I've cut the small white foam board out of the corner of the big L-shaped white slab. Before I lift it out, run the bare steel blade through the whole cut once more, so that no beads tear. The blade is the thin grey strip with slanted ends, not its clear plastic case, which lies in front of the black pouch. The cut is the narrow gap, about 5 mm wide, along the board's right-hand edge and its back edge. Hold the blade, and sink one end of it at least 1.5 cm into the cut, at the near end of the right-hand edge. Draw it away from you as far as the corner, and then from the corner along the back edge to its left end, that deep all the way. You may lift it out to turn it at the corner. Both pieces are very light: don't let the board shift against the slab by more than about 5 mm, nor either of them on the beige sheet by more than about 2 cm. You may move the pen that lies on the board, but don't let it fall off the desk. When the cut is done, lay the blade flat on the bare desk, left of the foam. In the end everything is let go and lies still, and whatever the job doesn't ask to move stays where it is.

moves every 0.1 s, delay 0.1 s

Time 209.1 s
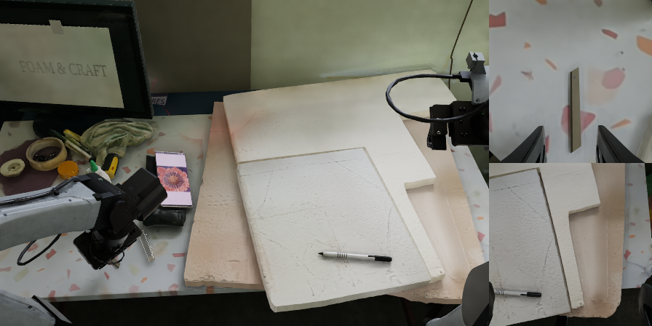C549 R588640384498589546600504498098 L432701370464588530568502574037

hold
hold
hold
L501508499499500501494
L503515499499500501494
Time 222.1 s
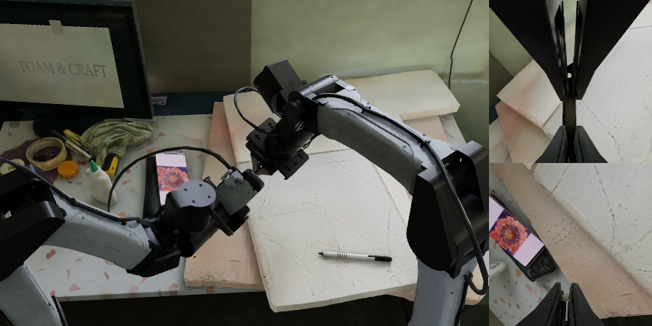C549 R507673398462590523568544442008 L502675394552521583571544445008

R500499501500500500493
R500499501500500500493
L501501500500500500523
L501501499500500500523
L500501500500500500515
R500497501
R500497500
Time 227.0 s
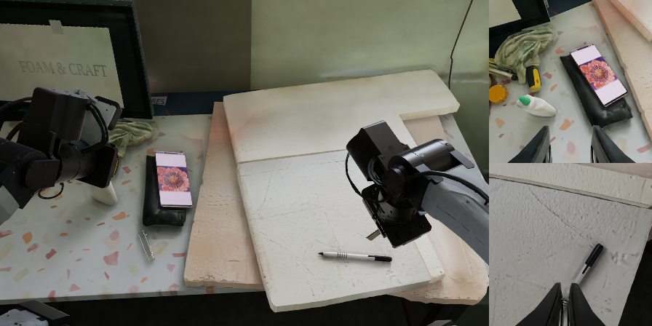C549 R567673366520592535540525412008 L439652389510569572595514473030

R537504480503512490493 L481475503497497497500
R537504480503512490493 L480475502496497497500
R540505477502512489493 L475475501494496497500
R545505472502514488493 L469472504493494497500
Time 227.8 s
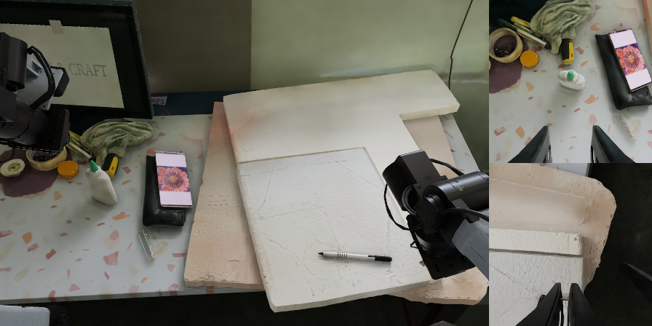C549 R586674353540587531524522406008 L420643391502582557599506489030

R515519493500504494493 L482480503498498499500
R512514499498503493493 L487482502499499499500
R510511504495502492493 L490484501500499499500
R509510506494502491493 L492486501
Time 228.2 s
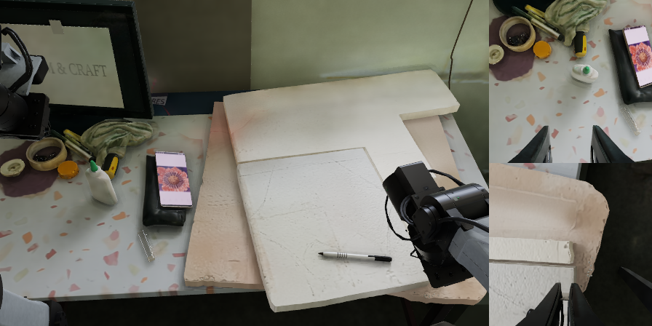C549 R588679353543586529522521405008 L413640391500585552600504494030

R508509505494501491493 L493487500501500500500
R507506505496501492493 L495488500500500500500
R507503505497501493493 L497489500
R507502507497501493493 L499490500
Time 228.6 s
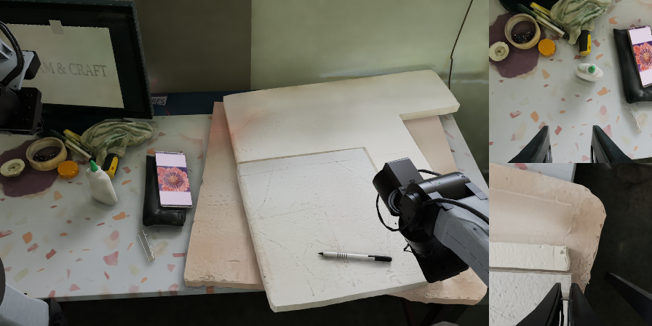C549 R588681354548585521523512403008 L411639392499586550600503496030

R506501509498501494493 L500491499
R505498508500501495493 L500491499
R506497505502501496493 L500491499
R506497503503500496493 L500493499
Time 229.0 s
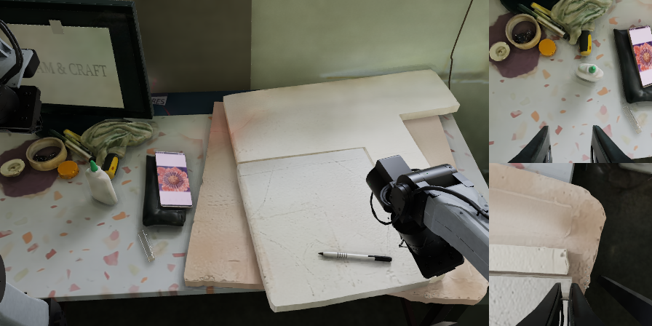C549 R588683356551585516523505403008 L411638392499586550600503496030

R506497503503500497493 L500496500
R506497502503500497493 L500498500
R505497501502501497493
R505498500502500497493
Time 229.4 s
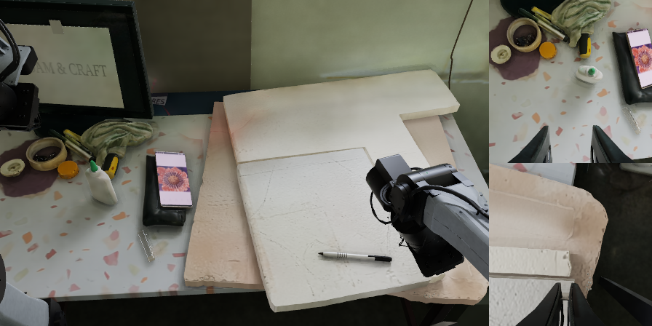C549 R589683357552584517523506403008 L411636392500586551600503495030

R504498500
R502499500
R502501499
R501502498
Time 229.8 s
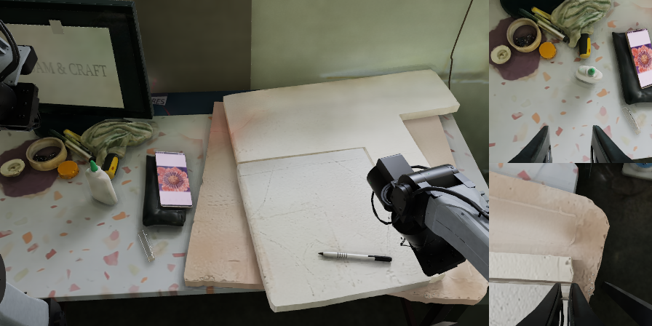C549 R590682357553582519523507403008 L411636392500586552600503495030

R500502498
R500503498
R500503498
R500503498
R500502498
hold
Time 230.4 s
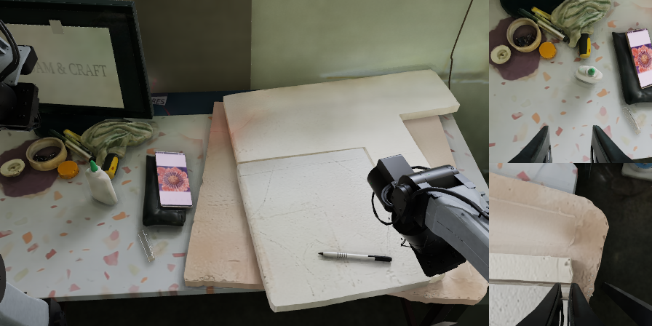C549 R590682357554582519523507403008 L411636392500586551600503495030

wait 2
R502499501500501498493
R505498503500501496493
R504501504499501495493
R502505505496501495493
R501508505495501496493
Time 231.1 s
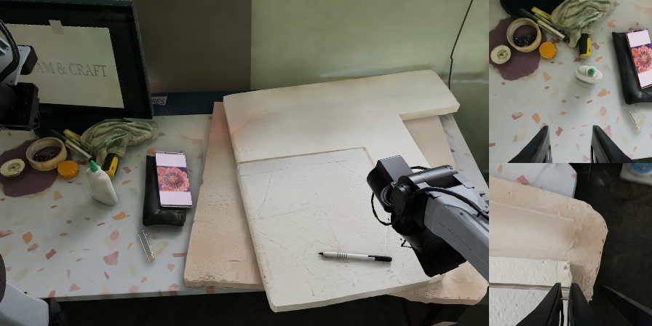C549 R591682357555581519523506403008 L411636392500586551600503495030

R500509505495501497493
R500507504496501498493
R500507504496501498493
R500508504495501498493
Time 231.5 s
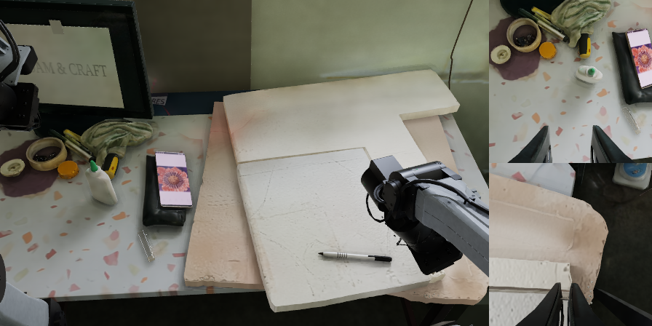C549 R591684358558580514523500403008 L411636392500586551600503495030

R500509504495501497493
R500506503496501498493
R500504502
hold
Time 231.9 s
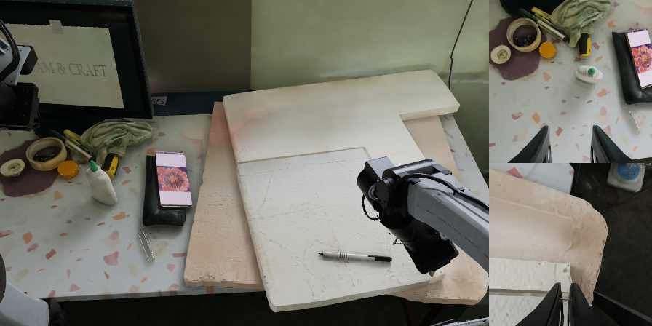C549 R591687359559580510523495403008 L411636392500586551600503495030

hold
hold
hold
hold
hold
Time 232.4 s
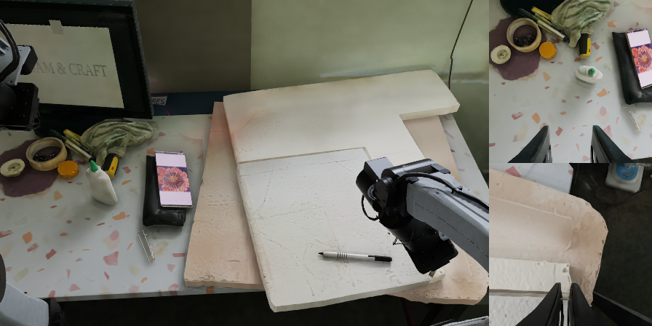C549 R591687359560580509523494403008 L411636392500586551600503495030

hold
hold
R499499501
R499501502
R499503503499500499493
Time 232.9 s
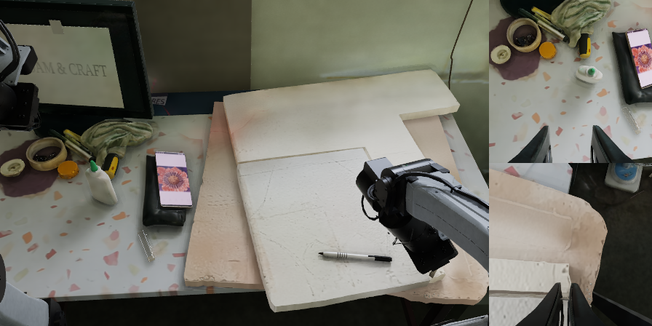C549 R591687359560580509523494403008 L411636392500586551600503495030

R499505503497500499493
R499505503497500499493
R499504504497500499493
R498504504
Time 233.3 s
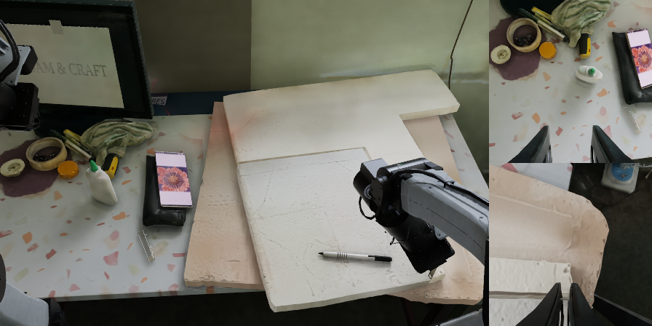C549 R591689359561579506522490403008 L411636392500586551600503495030

R498503506498500499493
R497501508
R497499510
R497498511503500500493
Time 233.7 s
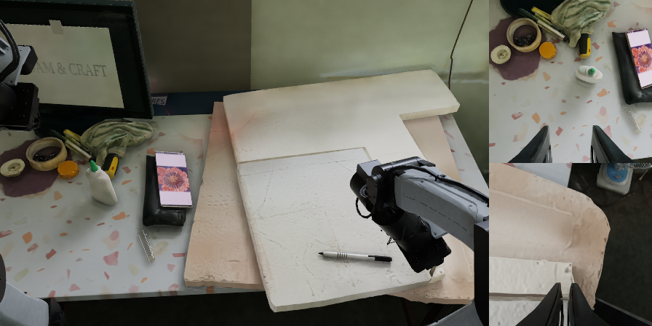C549 R591691360562579503522486404008 L411636392500586551600503495030

R497497512503500501493
R497496512503500500493
R496496515504500500493
R496496516504500500493
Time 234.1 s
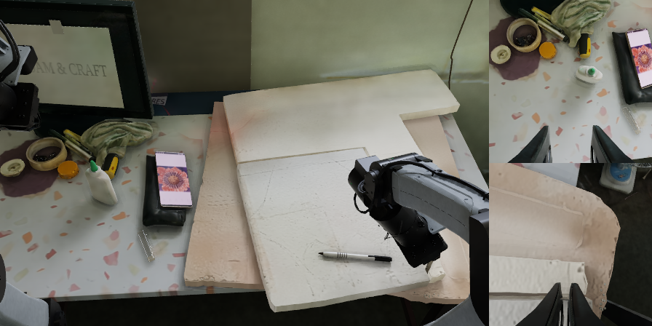C549 R590692363561579504522488403008 L411636392500586551600503495030

R494496522505500500493
R493495527506500500493
R493495530507500500493
R493495530508500500493
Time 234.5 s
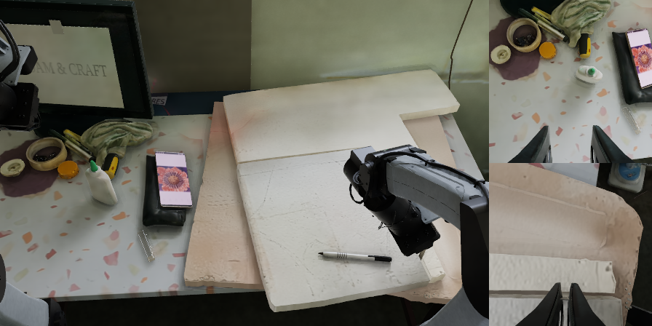C549 R588692370561579508522492403008 L411636392500586551600503495030

R493495530508500500493
R493496529507500499493
R496496520505500499493
R496496518505500499493
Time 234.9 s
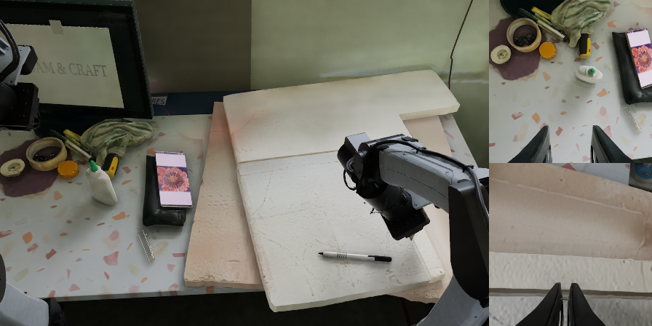C549 R586691379560579513522499402008 L411636392500586551600503495030

R496495517505500500493
R496495519505500500493
R496496515504500499493
R497496513504500499493
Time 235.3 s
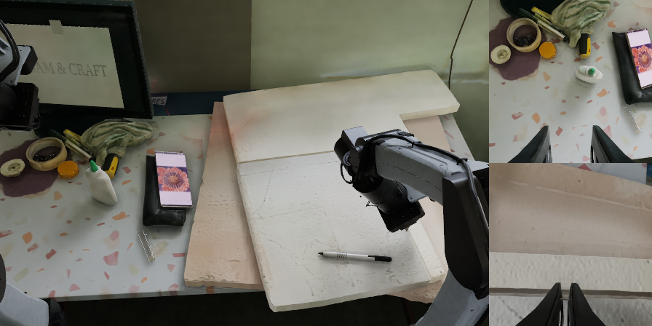C549 R585691384560578516522503403008 L411636392500586551600503495030

R497496512504500499493
R497496513504499500493
R497496513503499500493
R497496512503499500493
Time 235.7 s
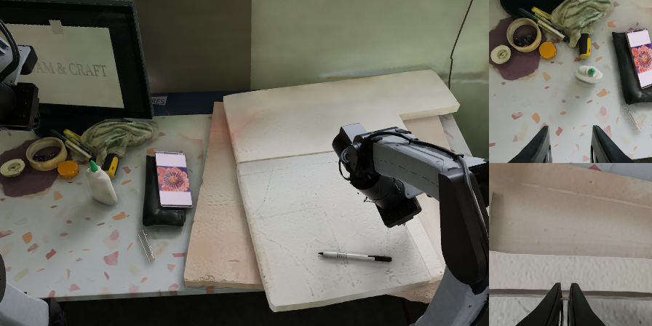C549 R584691387560577519522507403008 L411636392500586551600503495030

R498496509
R499496506
R499496505
R499496505
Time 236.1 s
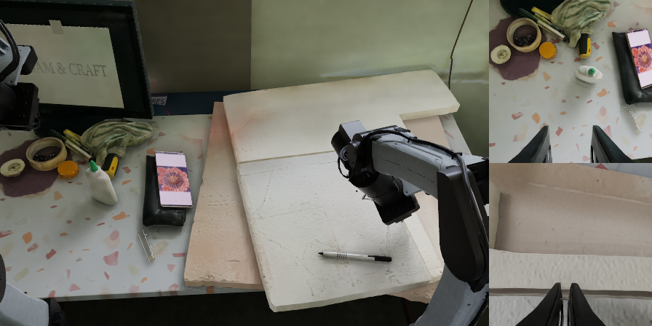C549 R584691388560577520522508403008 L411636392500586551600503495030

R499496505
R500497503
hold
hold
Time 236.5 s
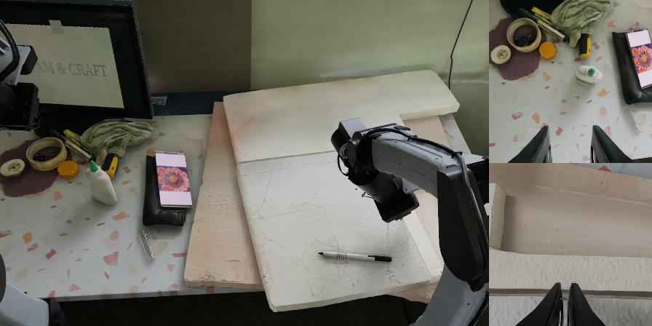C549 R584690390560577521522509403008 L411636392500586551600503495030

hold
hold
hold
R498500507
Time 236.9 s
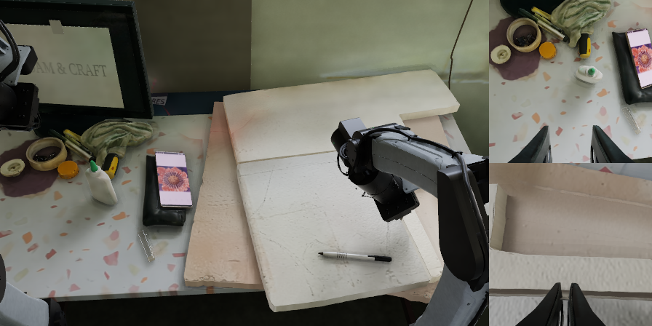C549 R584690390560577521522509403008 L411636392500586551600503495030

R496500513501500499493
R495500518
R495500519
R494500521502500500493
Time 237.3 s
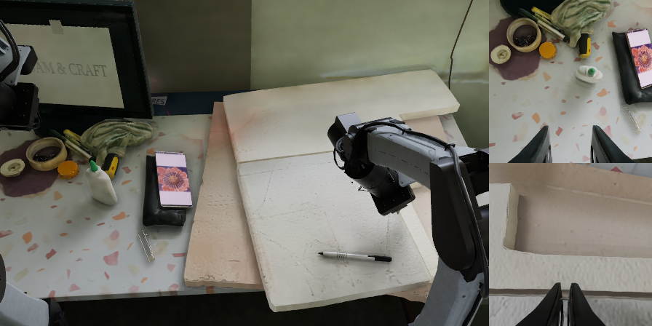C549 R582690394561576522523509403008 L411636392500586551600503495030

R494500521502500500493
R494500523503501499493
R494500525503501499493
R494500526504501500493
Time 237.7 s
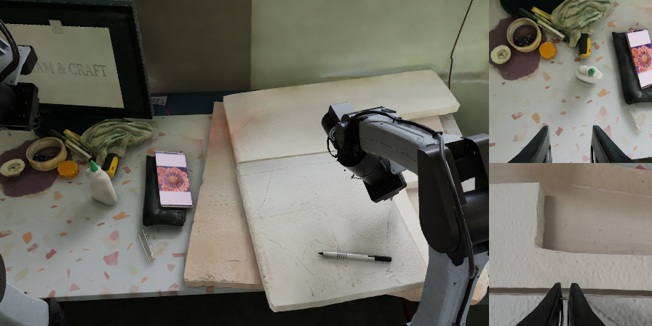C549 R581690401561576523523511403008 L411636392500586551600503495030

R493500526505501500493
R493499526506501500493
R494500526506501500493
R494500526507501500493
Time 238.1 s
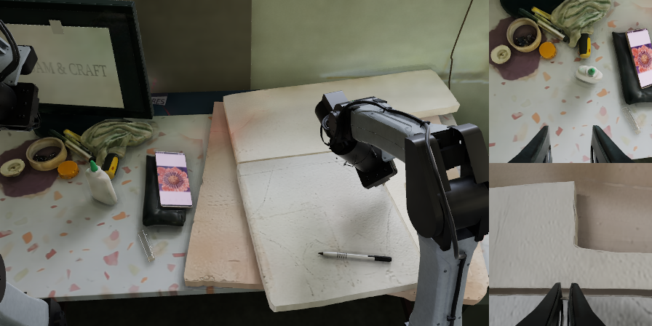C549 R578690412561574527523517404008 L411636392500586551600503495030

R493501526507501501493
R494501526506501501493
R493501526506501500493
R494501526506501500493
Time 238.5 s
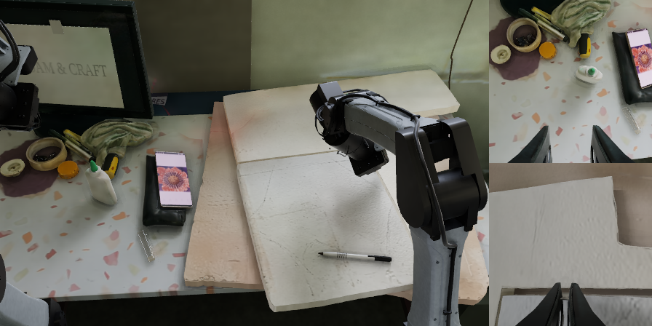C549 R576690421561572533522524406008 L411636392500586551600503495030

R494501526505501500493
R494501524505501500493
R495501522504501500493
R497492513505501501493
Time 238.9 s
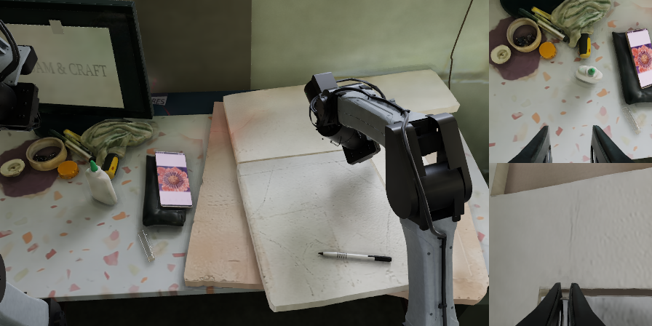C549 R573690430561570537522530407008 L411636392500586551600503495030

R499482506506501502493
R500469502508499502493
R500457501511497502493
R500458500508490499493
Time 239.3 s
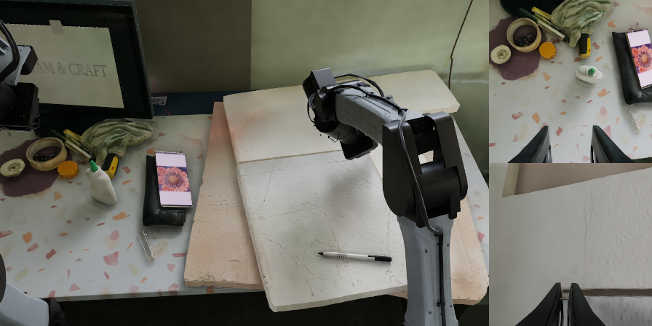C549 R573688433560569540522533408008 L411636392500586551600503495030

R500466497504484496493
R501483493496479491493
R501496491491476488493
R501498491490474487493
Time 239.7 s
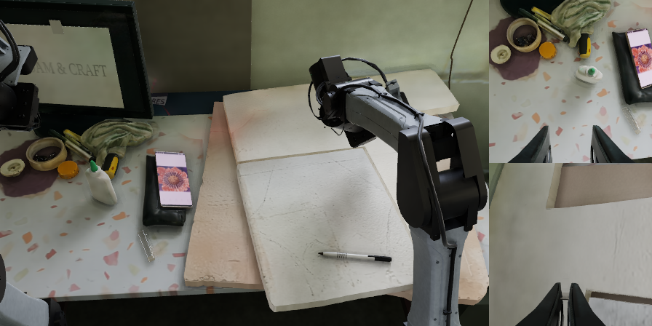C549 R572678436556563554536541416008 L411636392500586551600503495030

R499495491490473488493
R498493492491473489493
R496493493491472489493
R496496493491472489493
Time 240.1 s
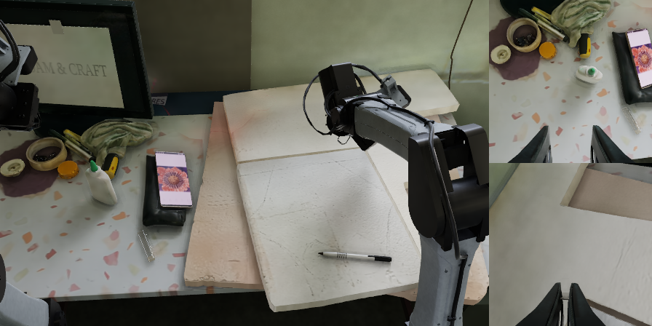C549 R572678437550560562556531424008 L411636392500586551600503495030

R495497493491471489493
R494497493491471489493
R493497493492470490493
R491496493493470490493
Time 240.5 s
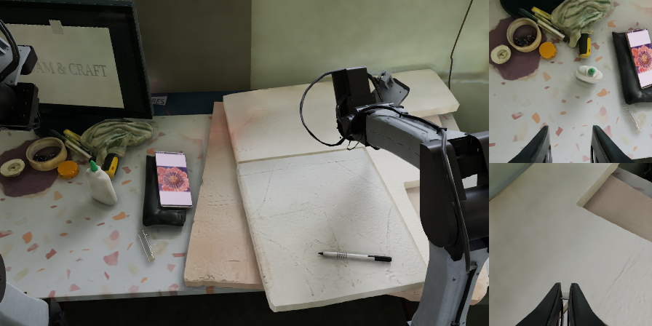C549 R572677437540560569579517440008 L411636392500586551600503495030

R491496493493470490493
R490496494493470490493
R490496494493470490493
R489496494494469491493
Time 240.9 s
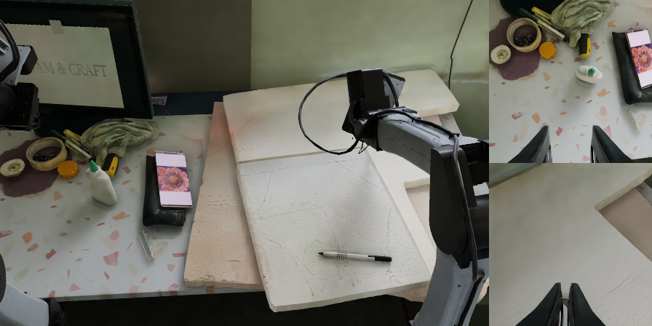C549 R571677437528562574592504461008 L411636392500586551600503495030

R488496494495469491493
R487495493495469492493
R486495493495469492493
R486494493495469492493
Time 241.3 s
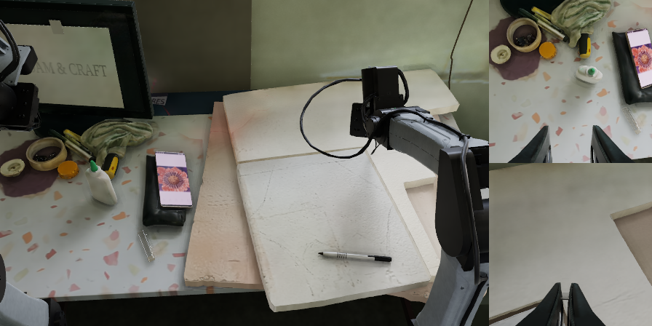C549 R570677438516565575599492486008 L411636392500586551600503495030

R486493493496470492493
R486496496499476496493
R486499498501483499493
R487503498502488501493
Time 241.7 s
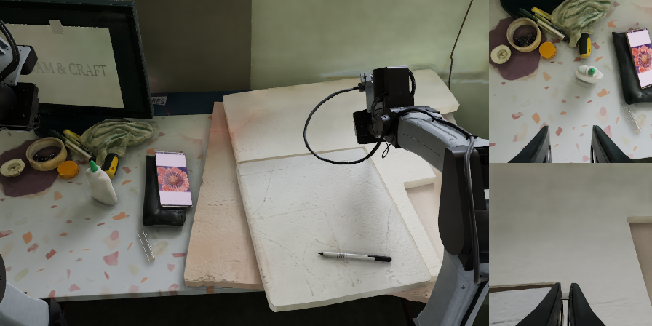C549 R570679437506569572598483508008 L411636392500586551600503495030

R488509496500492501493
R491514493498494502493
R490516493496495502493
R488517494495495501493
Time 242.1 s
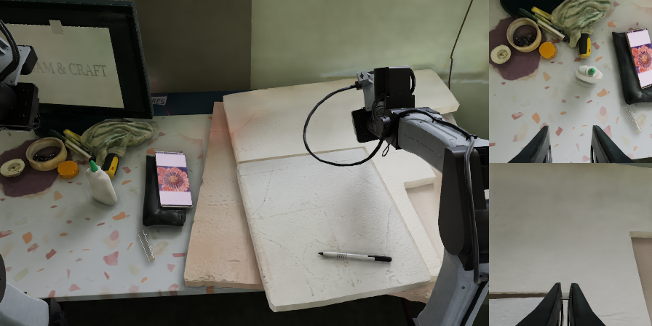C549 R568678438503566575597481514008 L411636392500586551600503495030

R486518496495496501493
R485518497495496500493
R485514498495496500493
R485508498497496501493
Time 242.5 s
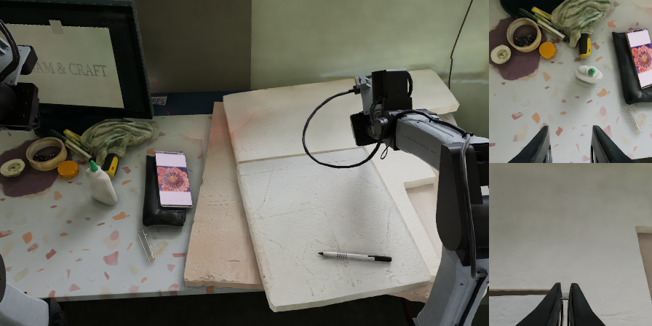C549 R568682438503569572597480515008 L411636392500586551600503495030

R487502499499497501493
R488499500500497502493
R488499500500497502493
R488499500500497502493
